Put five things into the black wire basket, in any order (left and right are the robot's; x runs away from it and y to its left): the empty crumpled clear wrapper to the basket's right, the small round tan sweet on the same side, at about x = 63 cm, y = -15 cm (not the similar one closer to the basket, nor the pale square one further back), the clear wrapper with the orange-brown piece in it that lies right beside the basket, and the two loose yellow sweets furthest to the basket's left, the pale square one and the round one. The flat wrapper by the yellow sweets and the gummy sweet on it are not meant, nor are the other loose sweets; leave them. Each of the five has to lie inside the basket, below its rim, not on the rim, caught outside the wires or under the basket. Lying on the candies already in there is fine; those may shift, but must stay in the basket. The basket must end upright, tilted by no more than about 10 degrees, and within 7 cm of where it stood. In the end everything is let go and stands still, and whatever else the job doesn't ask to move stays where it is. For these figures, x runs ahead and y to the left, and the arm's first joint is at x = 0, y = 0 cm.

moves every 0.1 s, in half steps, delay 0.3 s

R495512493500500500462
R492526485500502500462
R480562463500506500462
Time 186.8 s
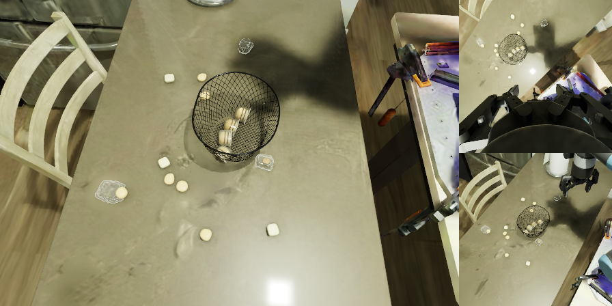C564 R553544335501600500574500567085

R470596444500510500490
R458632423500516500475
R451658406500520500490
R445674396498524499500
R444684389499526497500
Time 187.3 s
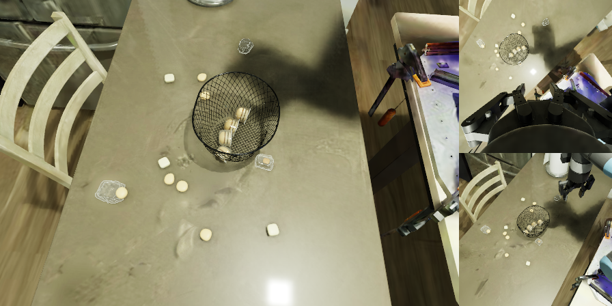C564 R550549332500600500576500566052

R443690386499530497500
R444692385499532497500
R446694385500532500500
R446694385500534500500
R447694386500532500500
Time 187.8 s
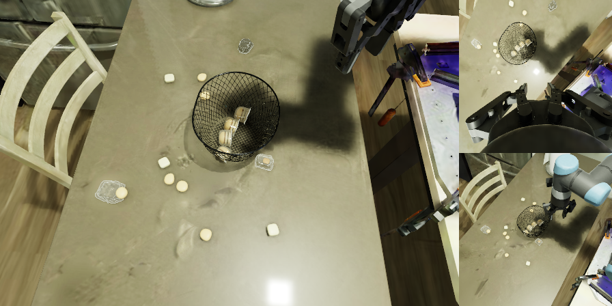C564 R541574317500600500583500556047

R447694386500532500500
R448696389501532498500
R449698392501530498500
R452696395501528498500
R454694401500526500500
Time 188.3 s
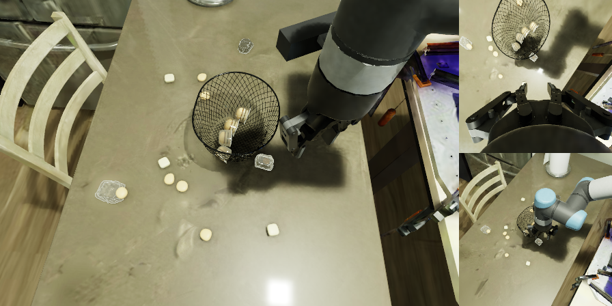C564 R531602301499600500591501541047

R463670419500520500500
R471648434500516500500
R482608455500510500500
R489576472499506497500
R496546485
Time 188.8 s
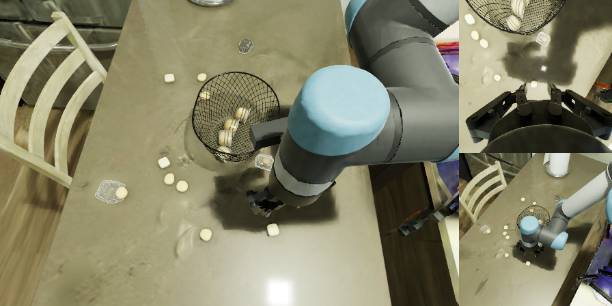C564 R523630286500600500596500527047

R499526493
R502514496
R504508497
R504506497
R504504497
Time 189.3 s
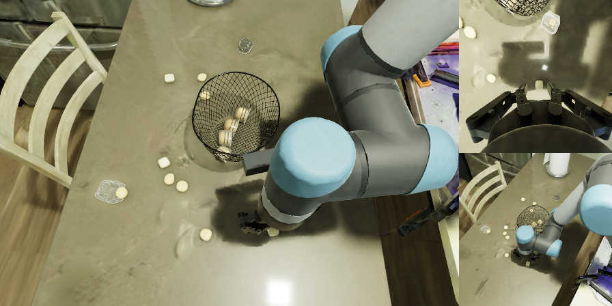C564 R521641282500600500597500524047

R504504497
R503502499
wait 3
R504502500
R506504501502502501500
R509510500
R511516501
R508520502
R506524501
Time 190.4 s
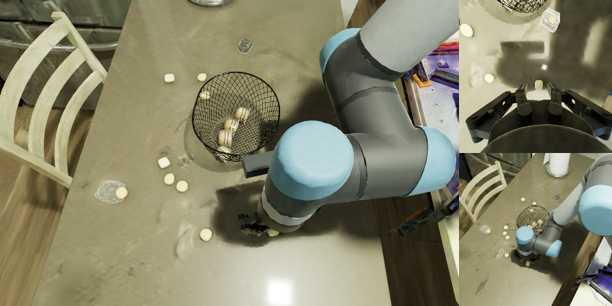C564 R522642281500600500597500524047

R504522502
R504520502
R504514502
R502508501
R502506501500500500493
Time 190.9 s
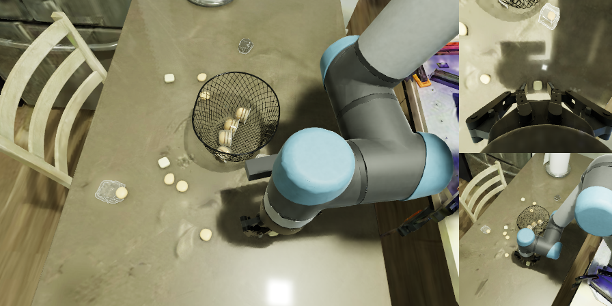C564 R523644281500600500597500523047

R502504501500500500493
R502502501500500500460
R501502503500500500460
R501500503500500500460
R501500503500500500460
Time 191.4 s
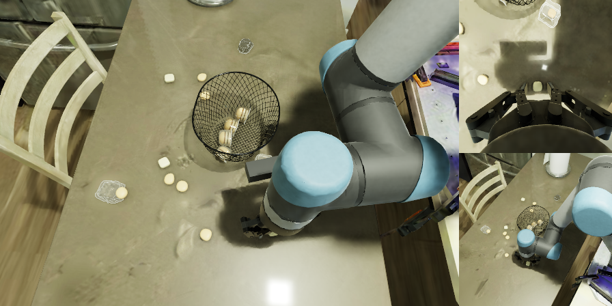C564 R523646281500600500597500523044

R499494502500500500473
R500488500500500500482
R500468500500500500482
R500448500500500500482
R498432499
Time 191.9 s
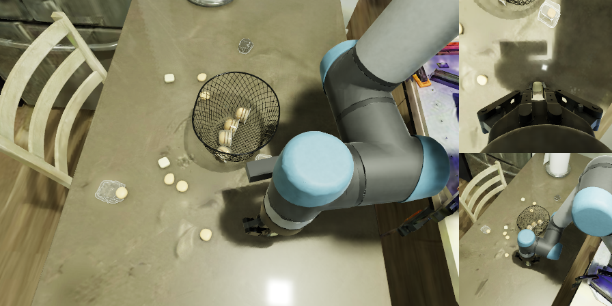C564 R523646281500600500597500523019

R497424501
R497432501
R497444501
R498462499
R498474499
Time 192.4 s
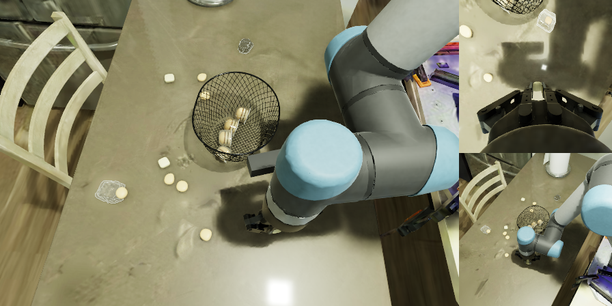C564 R523640281501600500597499523019

R498484499
R498490499
R498492499
R498494499
R498494499
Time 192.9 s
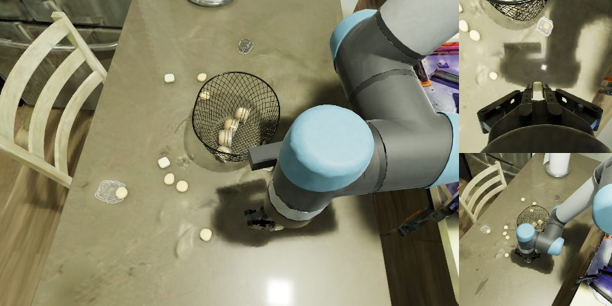C564 R523635281501600500597499523019

R498496499
hold
hold
hold
hold
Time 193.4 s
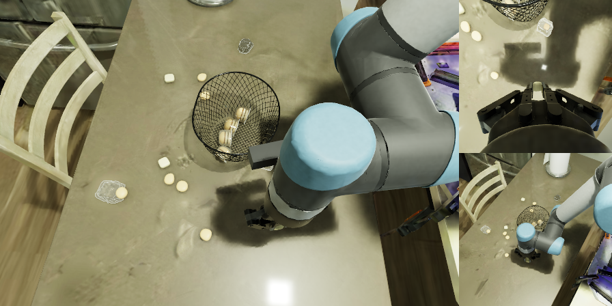C564 R523634281500600500597500523019

R498486504
R496470507498498499490
R487438536496488498490
R475410563495478497490
R458396606491464496490
R446390639490452493490
R436398667487442491490
R432408685487436491490
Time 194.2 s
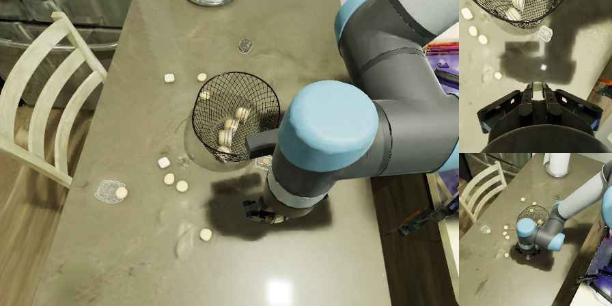C564 R522628285501600499596499527019

R433444690485434490490
R438478690485434490490
R455542665485434490490
R470598639485436490490
R489646597487440491490
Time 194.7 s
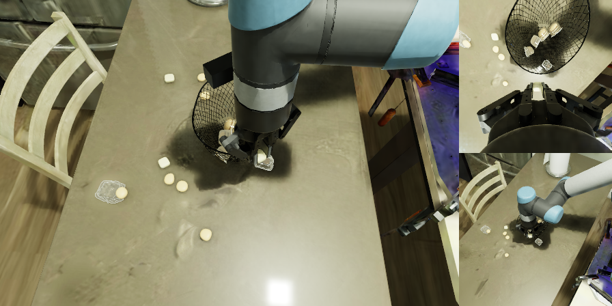C564 R513614308507600494584497554019

R504676563487444491490
R512666533489456495490
R517646515491466496490
R515606505495478497490
R513572502496488498490
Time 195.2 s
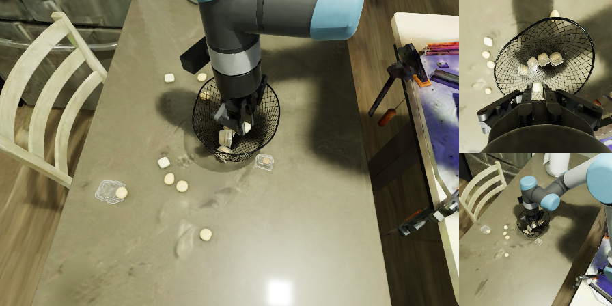C564 R509627327514599491562498578019

R509544500499494497514
R506526501499498497512
R506516501499500497512
R504512500498500499512
R502508501498500499506
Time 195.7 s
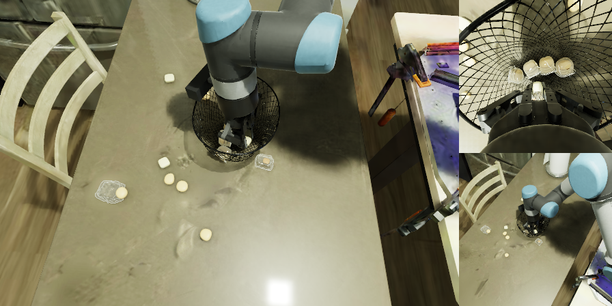C564 R510642329516598490553500585019

R502506501
R502504501
hold
hold
hold
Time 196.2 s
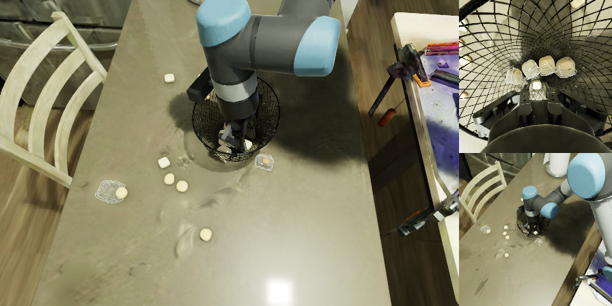C564 R511643329517598489553500585030

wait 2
R497486501
R495472502
R486432502
R477394502
R465354489503500504517
R456328476505500507517
R446330439506500510517
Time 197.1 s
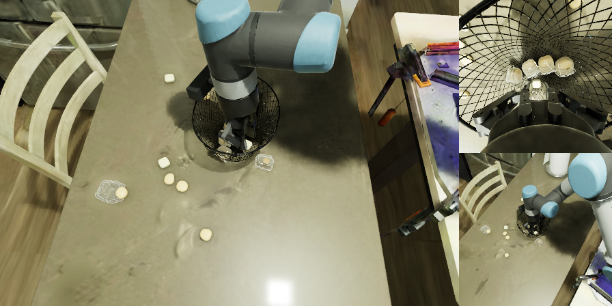C564 R511641329518598489553500585030

R438340409509500513516
R435384367510500516500
R434424337512500517500
R437472318511500519500
R440510307511500519500
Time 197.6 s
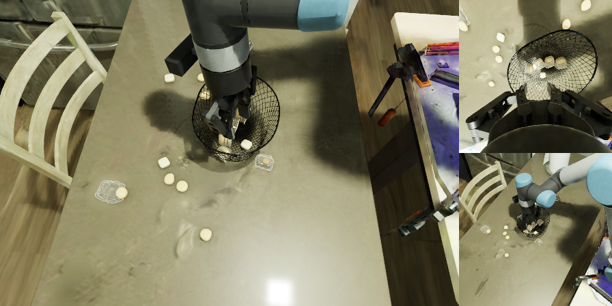C564 R504619323514599491553500585047

R446554314511500519500
R451588321510500516500
R461622351509500513500
R467646378506500510500
R478642415505500507500
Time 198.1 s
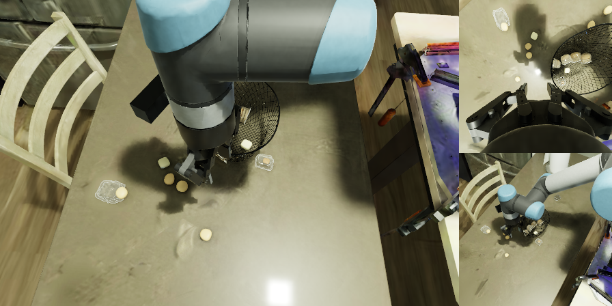C564 R495616297506600496553500585046

R486630444
R492596467
R496566482
R497538492
R497520496
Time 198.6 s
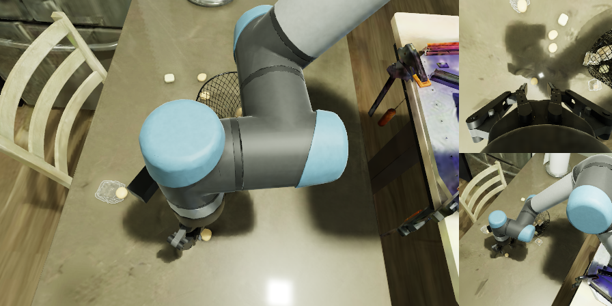C564 R490635280501600500553500585046

R497510496
R498504499
hold
hold
hold
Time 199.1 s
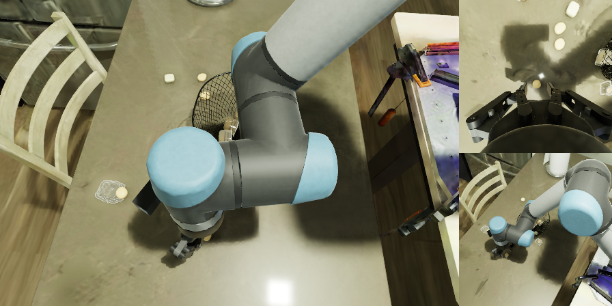C564 R490642279500600500553500585046

hold
R501506498
R501514498
R501522498
R501526498
R503524499
R503520499
R502514501
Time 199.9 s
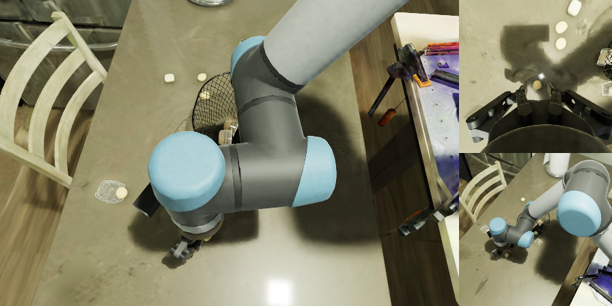C564 R490643279500600500553500585046

R502510501
R502506501500500500493
R502504501500500500493
R502504501500500500460
R502502501500500500460
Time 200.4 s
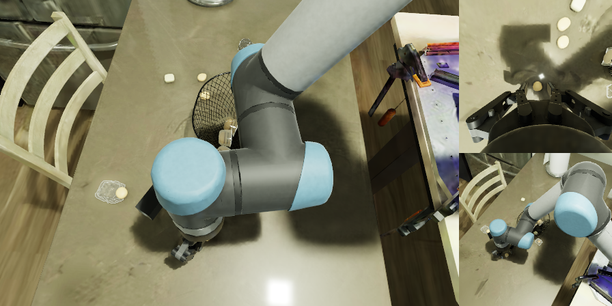C564 R490646278500600500553500585046

R502502501500500500460
R502502501498500499461
R502496501498500499474
R503490499498500499479
R503470499500500500479
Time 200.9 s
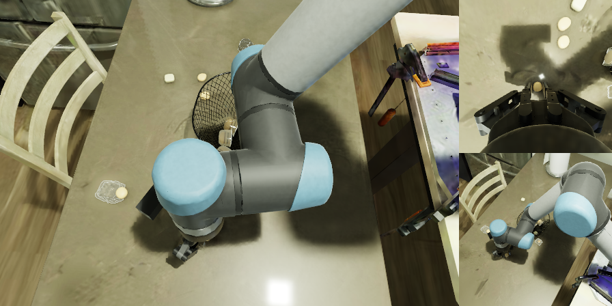C564 R490646278500600500553500585024

R503450499500500500479
R500432500
R500422500
R498430499
R498442499
